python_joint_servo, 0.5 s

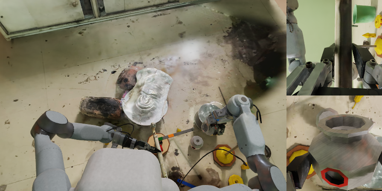R joints -31 35 -6 73 -20 13 -83, 449 -416 217, -2 16 -99, 96 29 2, 90. L joints 1 -65 100 -72 52 -20 -60, 279 -120 276, -26 -96 -1, 1 0 -100, 26. Camera -7 -37 1476, 45 1 -89, 5 -100 2
right.servo_j([-0.544, 0.614, -0.109, 1.281, -0.348, 0.221, -1.442])
right.gripper.move(0.090)
left.servo_j([0.012, -1.129, 1.747, -1.257, 0.907, -0.350, -1.048])
left.gripper.move(0.026)

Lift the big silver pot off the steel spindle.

right.servo_j([-0.088, 0.845, -0.856, 1.139, -0.475, -0.078, -1.529])
right.gripper.move(0.049)
left.servo_j([0.095, -1.275, 1.644, -1.245, 0.852, -0.315, -0.885])
left.gripper.move(0.000)
